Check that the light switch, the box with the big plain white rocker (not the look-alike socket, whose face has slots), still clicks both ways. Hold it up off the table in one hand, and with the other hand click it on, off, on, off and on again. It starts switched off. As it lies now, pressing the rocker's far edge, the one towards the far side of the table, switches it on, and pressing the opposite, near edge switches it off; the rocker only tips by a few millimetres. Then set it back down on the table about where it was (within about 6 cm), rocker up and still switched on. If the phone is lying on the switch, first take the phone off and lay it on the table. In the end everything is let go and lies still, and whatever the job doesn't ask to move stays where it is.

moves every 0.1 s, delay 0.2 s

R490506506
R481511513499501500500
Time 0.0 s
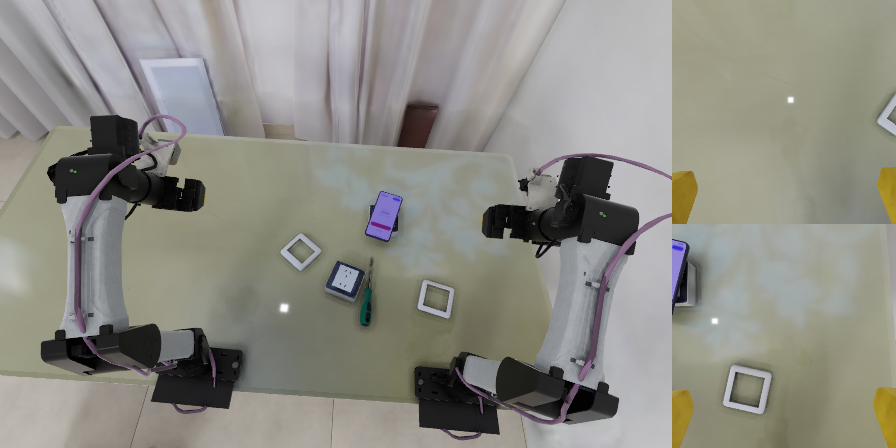C561 R594656335504588547600500490094 L418655352505587549599501489094

R471516519498502500500
R470516523499504500500
R473518524499507500500
R474519525499508500500
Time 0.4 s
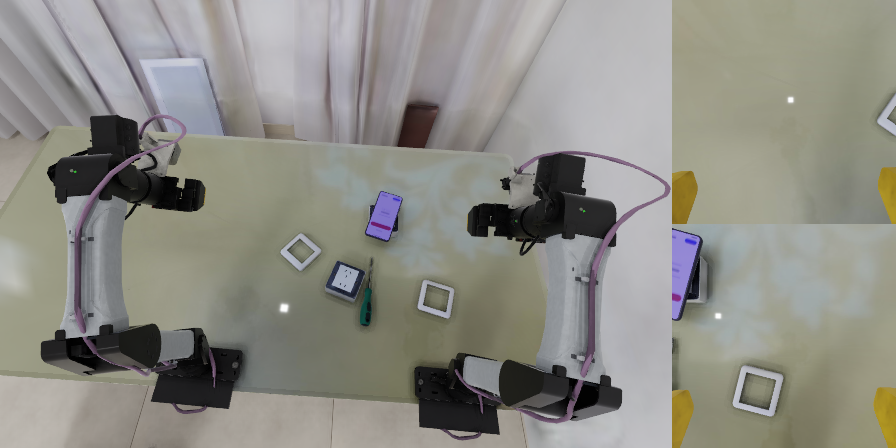C561 R585661339502590544600501494094 L418655352505587549599501489094

R474519525499508500500
R474518525499508500500
R474519525499508500500
R473519525499508500500
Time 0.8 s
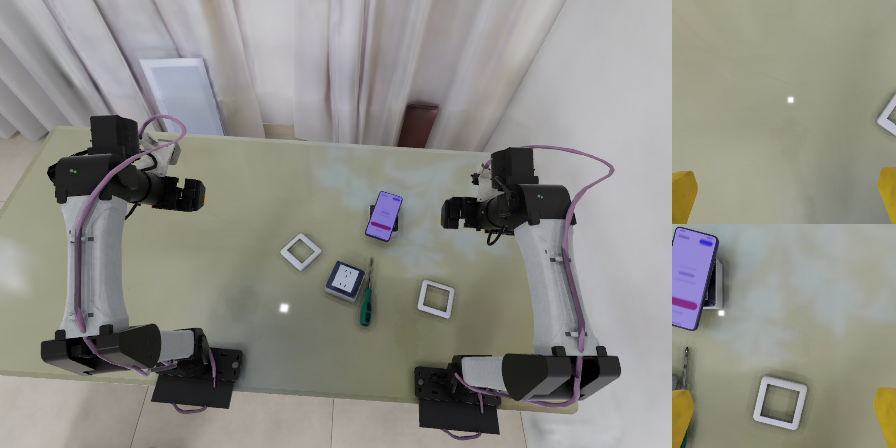C561 R575668346503591541600501492094 L418655352505587549599501489094

R473519524499508500500
R473519525499508501500
R472518526499508501500
R473515526500508501500
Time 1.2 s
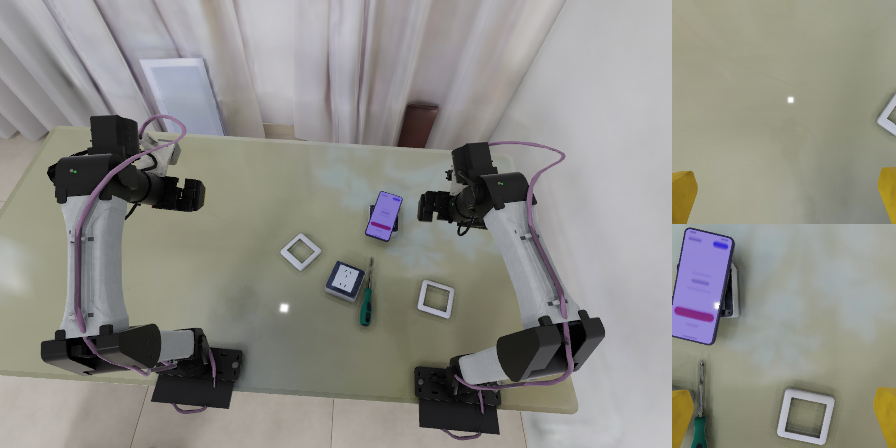C561 R566674352504593537599501488094 L418655352505587549599501489094

R472514527501507500500
R472514527500507500500
R472514526500507500500
R473517527498508501500
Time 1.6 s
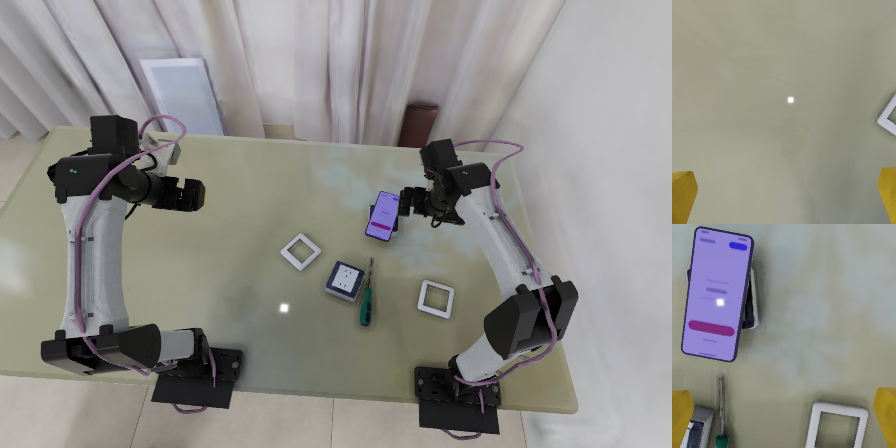C561 R557682359505594533599501484094 L418655352505587549599501489094

R473520525497509501500
R475520524497509500500
R477525521494509500500
R480526517493509500500
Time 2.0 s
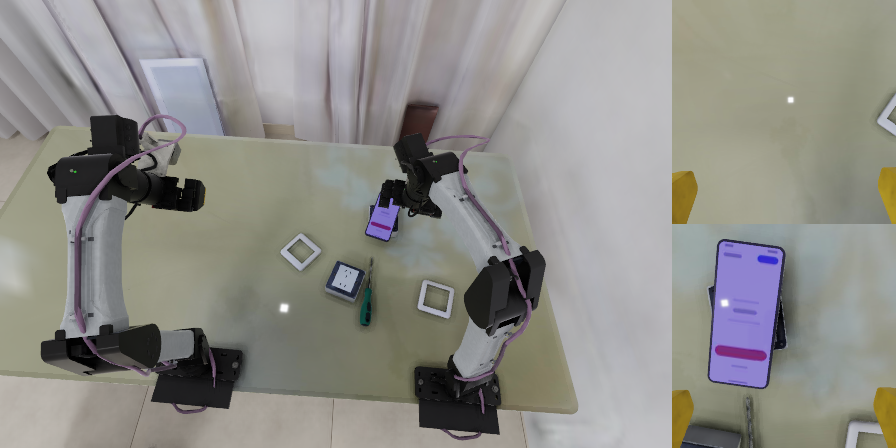C561 R548689368505595530598502479094 L418655352505587549599501489094

R484524514492509500500
R489520507492508500500
R492516504493507500500
R495515500494505500500
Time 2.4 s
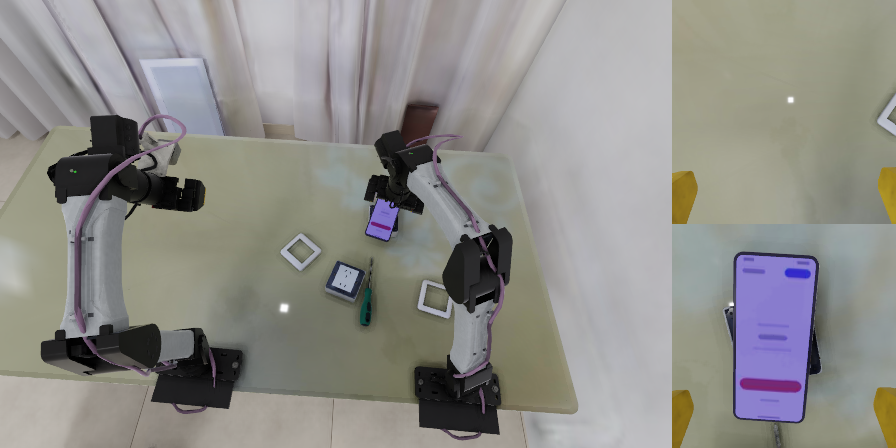C561 R541699376506597524596501471094 L418655352505587549599501489094

R496514499494504500500
R496514499495503500500
R496512500495502500500
R497510499496502500500
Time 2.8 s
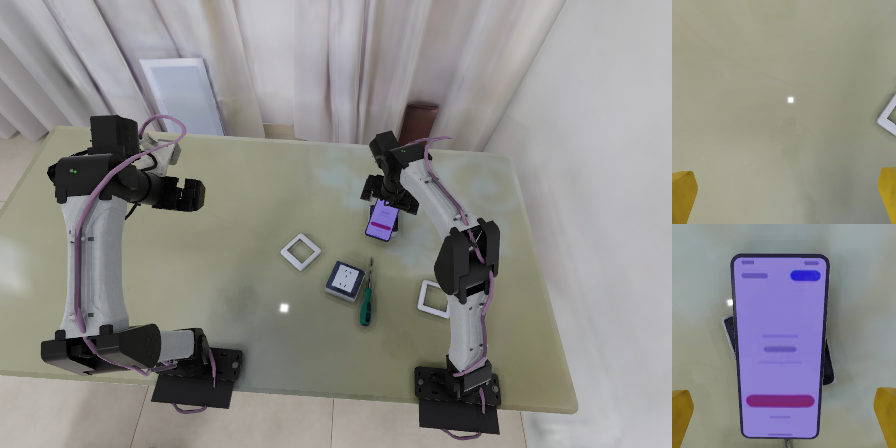C561 R540703378507598520594500467094 L418655352505587549599501489094

R498509499497502500500
R499509499497501500500
R499510500
R499511500
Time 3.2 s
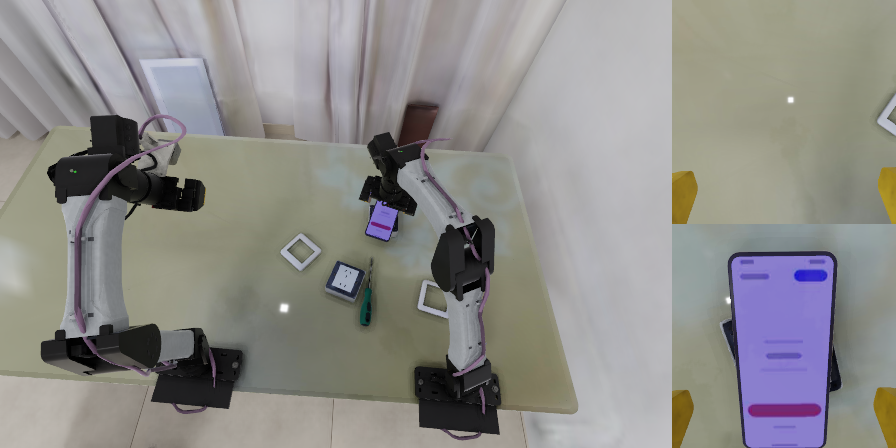C561 R540705378507598519594500466094 L418655352505587549599501489094

R500510499
R500508498
R500507497
R500507497497501500500
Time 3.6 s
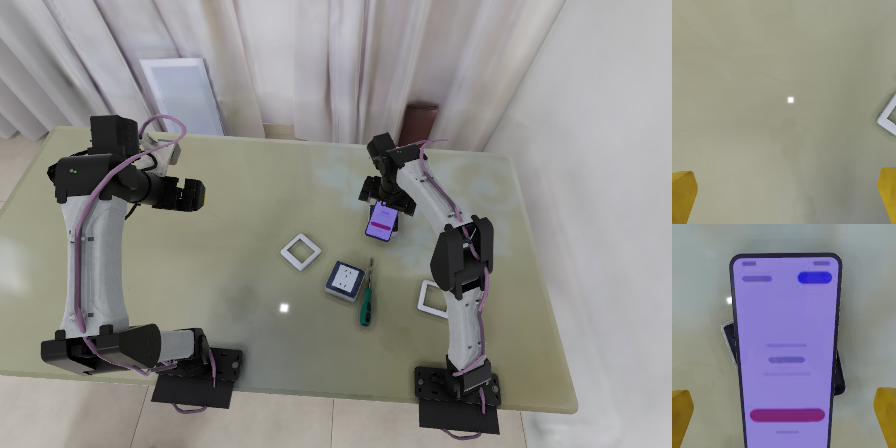C561 R539706379507598519594500466094 L418655352505587549599501489094

R501507497497501500500
R501507497497501500500
R501505497
R501503497
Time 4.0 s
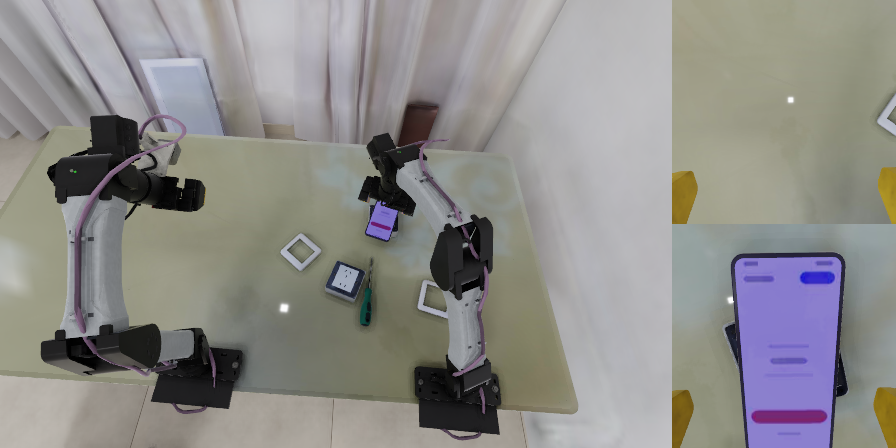C561 R539707379506598518594500466094 L418655352505587549599501489094

R501501497
R501500498
hold
hold
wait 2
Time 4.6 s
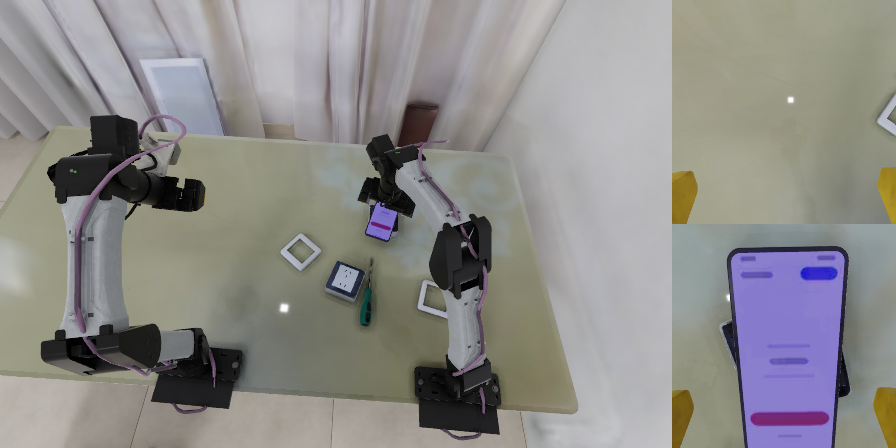C561 R539708379506598517594500465094 L418655352505587549599501489094

R501505499
R502510498
R502515498
R500511502503500500500
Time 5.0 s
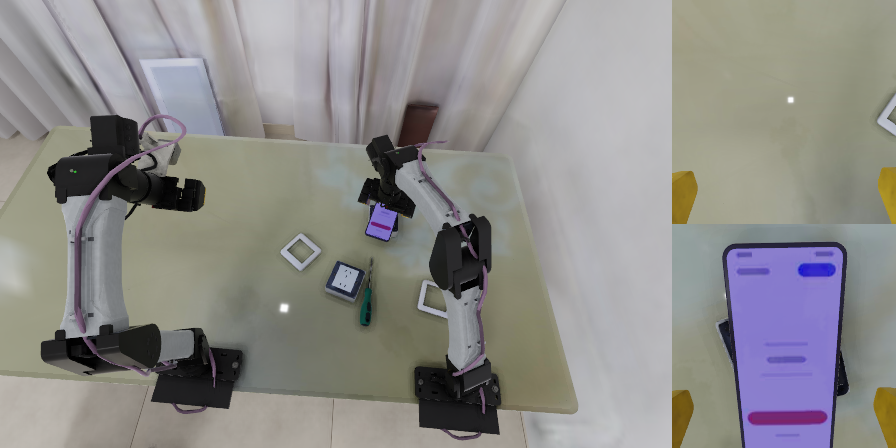C561 R539709378507599515594499465094 L418655352505587549599501489094

R498505506505500501500
R498501509506500501500
R498499509506501501500
R499499508505501501500
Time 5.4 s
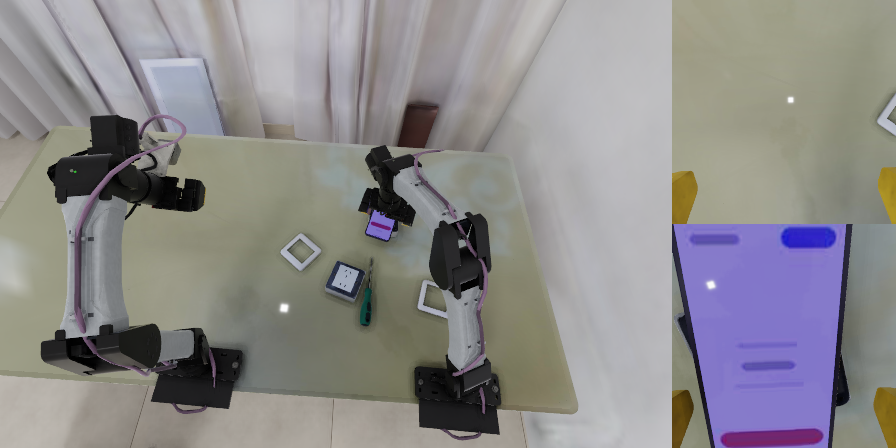C561 R540716375508599512594496465094 L418655352505587549599501489094

R499500507505500501500
R500501506504500501500
R499500506504500501500
R499496507505500501500
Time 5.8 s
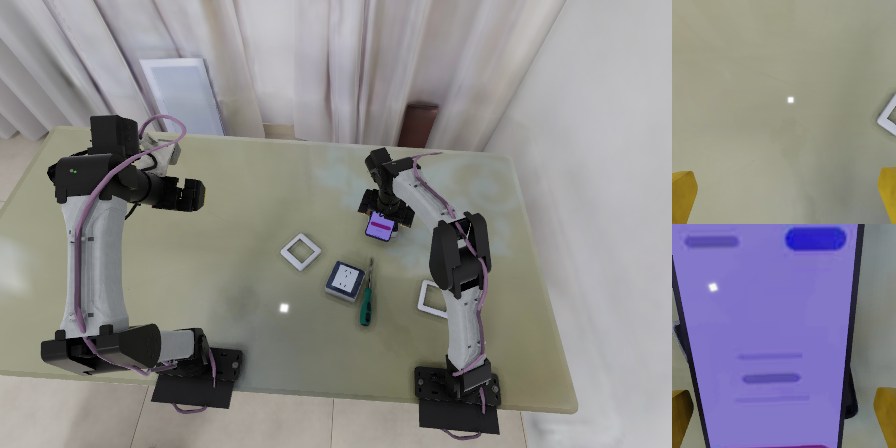C561 R540718376508599512593497465094 L418655352505587549599501489094

R498494507505500501500
R499493506504500501500
R499492506504500501500
R499492506504500501500
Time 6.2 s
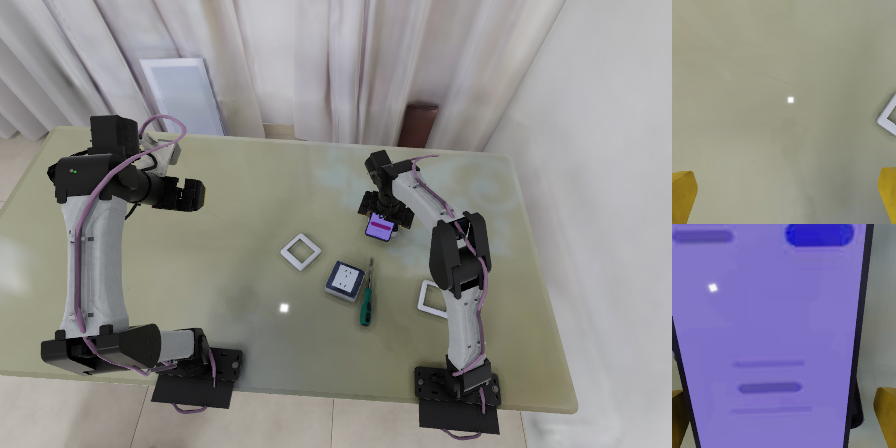C561 R540720376508599513593497465094 L418655352505587549599501489094

R499492505504500500500
R499492504503500500500
R500492503
R501493502
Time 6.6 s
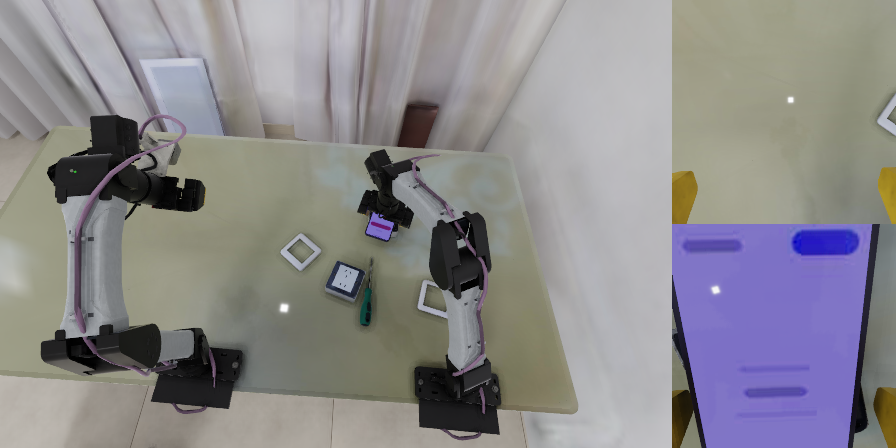C561 R540720377507599514594498465094 L418655352505587549599501489094

R501493502
R501493502
R501494502
R500496501
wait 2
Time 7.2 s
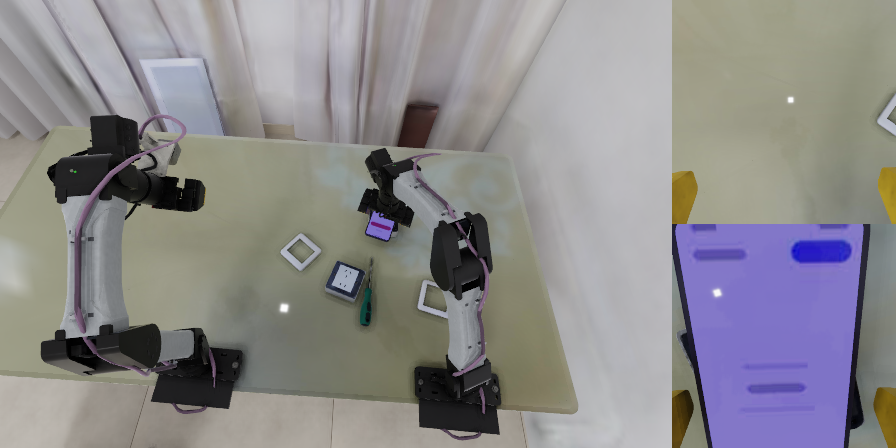C561 R540718377507598516593499464094 L418655352505587549599501489094

hold
R500500501500500500470
R500500501500500500470
R500500501500500500484
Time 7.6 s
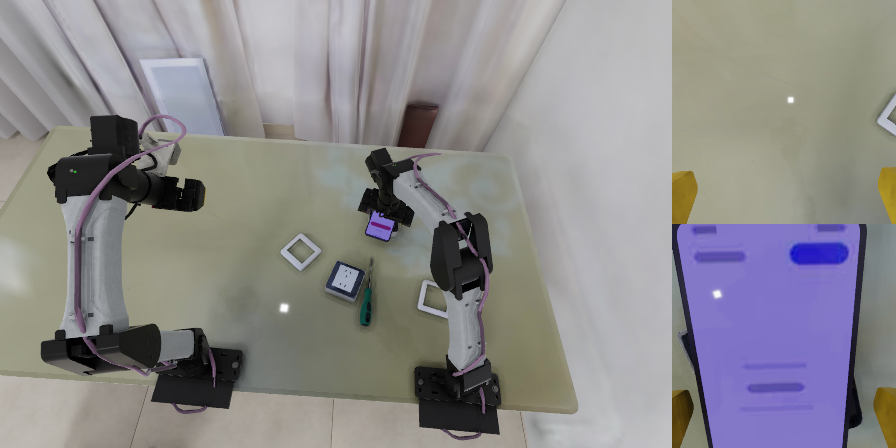C561 R540718377508598516593499464080 L418655352505587549599501489094

R500500500500500500492
R500500500500500500492
R500500500500500500492
R500496500
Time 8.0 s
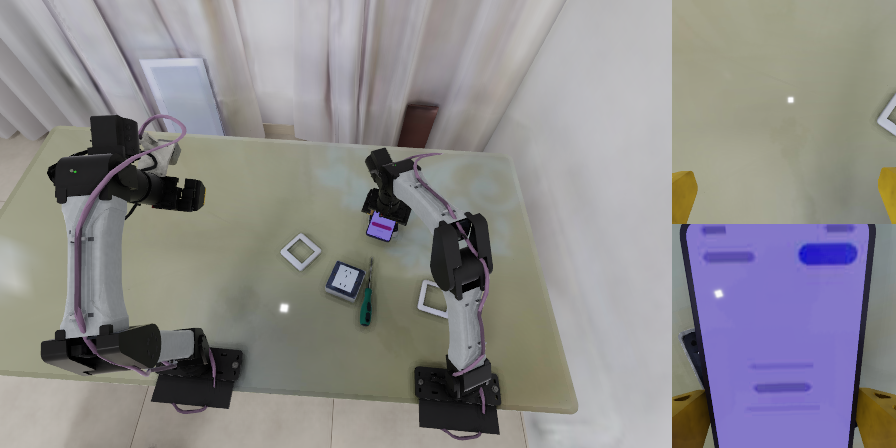C561 R540718377508598516593499464073 L418655352505587549599501489094

R500492500
R500481500
R500472500
R511468496
R523468490
R536477483
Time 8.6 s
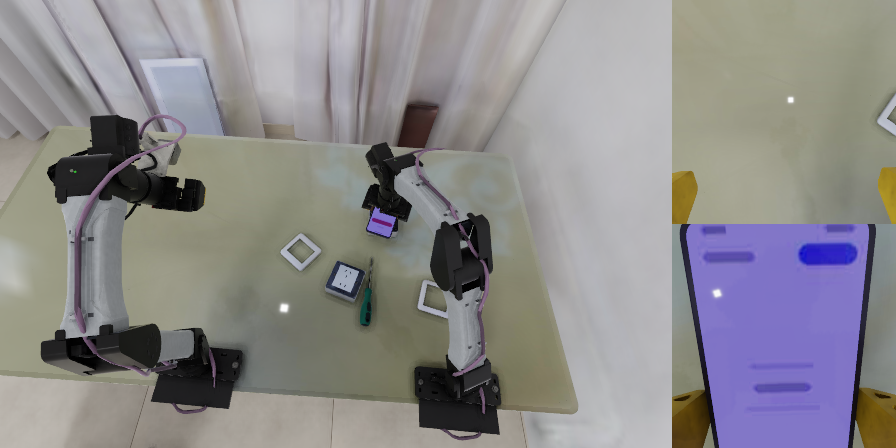C561 R540712378507598517593500464073 L418655352505587549599501489094

R545482481
R541490482
R537500484498496500490
R534508485499495501490
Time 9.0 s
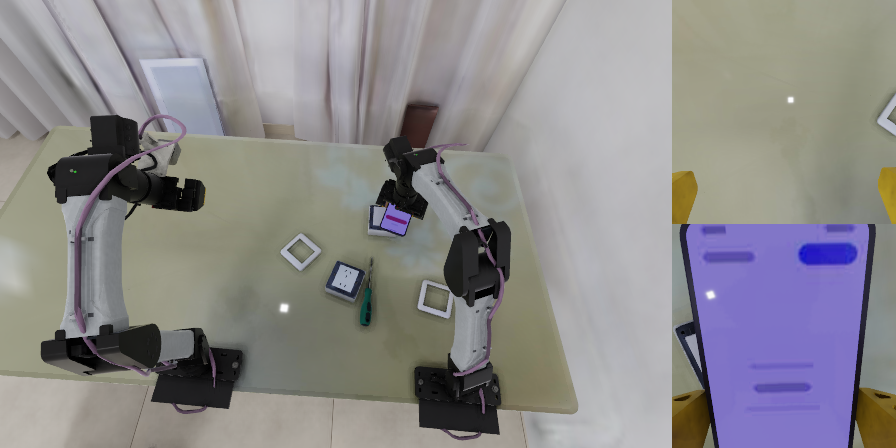C561 R553704374509598517592498461073 L418655352505587549599501489094

R531511486499495502490
R530515490501495502490
R529518493503496503490
R524519495503495503490
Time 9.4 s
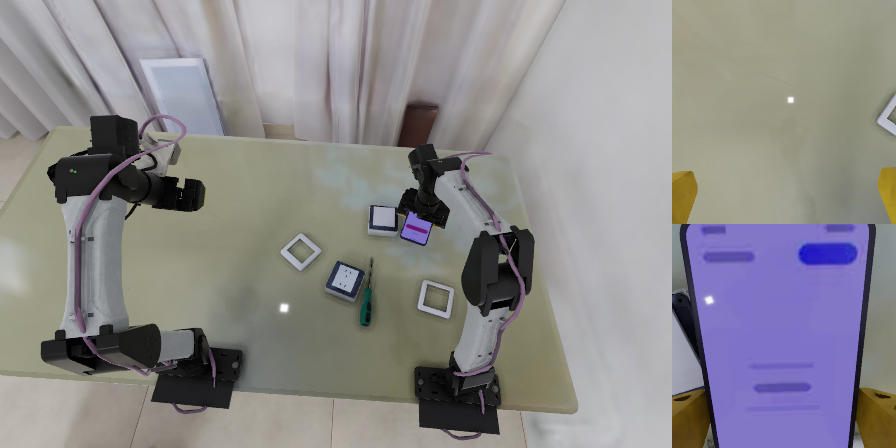C561 R563707368510599513592496461073 L418655352505587549599501489094

R518526497503495503490
R512528501504495503490
R508529501504495503490
R505522502504496503490
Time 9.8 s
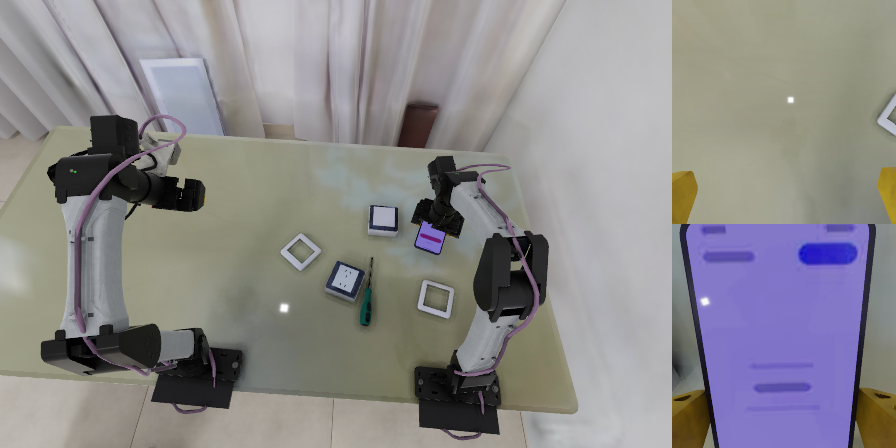C561 R573715364510599513592496461073 L418655352505587549599501489094

R502518505504496502490
R500516506504497502490
R498517504503497502490
R499518502501497502490
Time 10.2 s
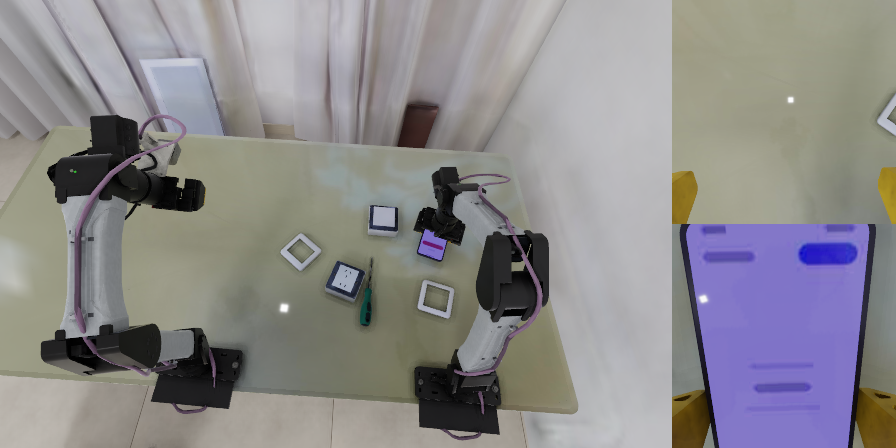C561 R575721364509598515593497462073 L418655352505587549599501489094

R499518500500497502490
R499517500500498502490
R499519499499498502490
R499521498498498502490
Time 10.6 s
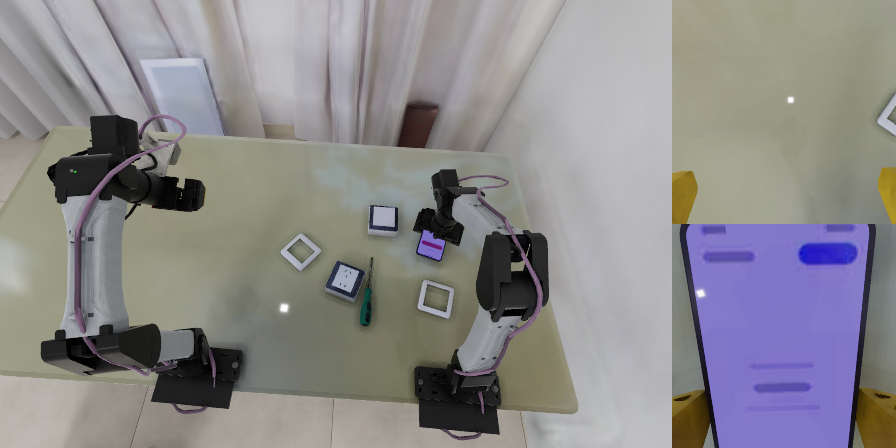C561 R576722365509598517593498463073 L418655352505587549599501489094

R498522498498498502490
R498521497498498502490
R498520496497498502490
R498518496497498502490
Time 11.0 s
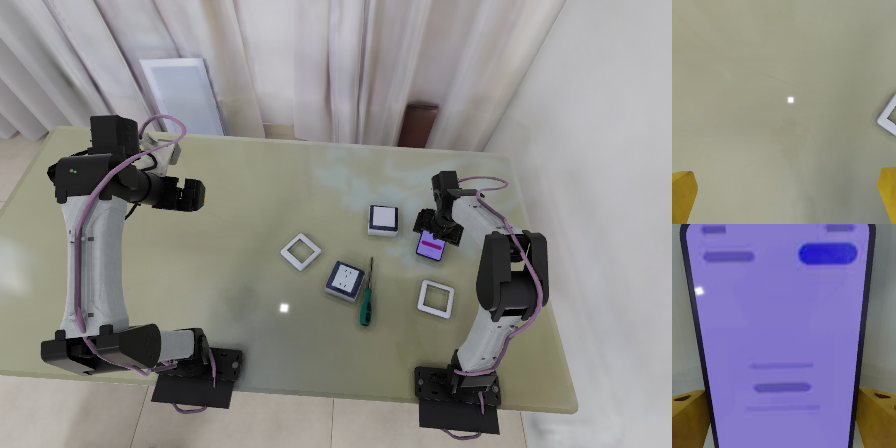C561 R576724365509598519593498463073 L418655352505587549599501489094

R498517497497498502490
R498517496497498502490
R498517496497498502490
R498514495497498502490
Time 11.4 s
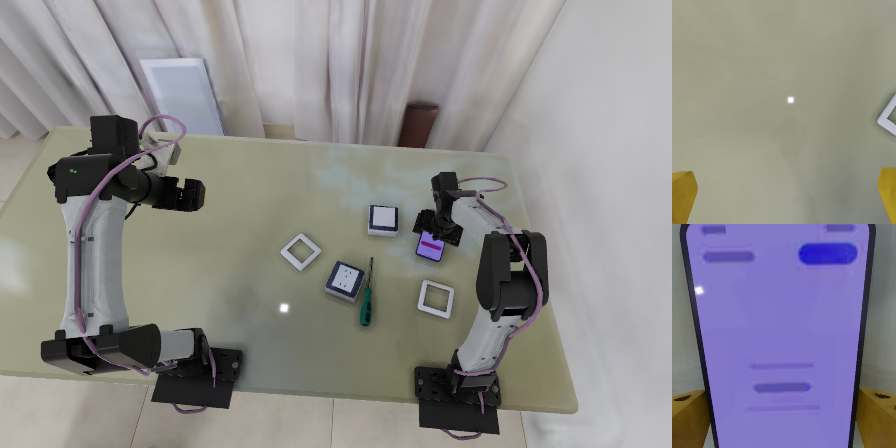C561 R576725365509598519593499463073 L418655352505587549599501489094

R499508497
R499502500
hold
hold
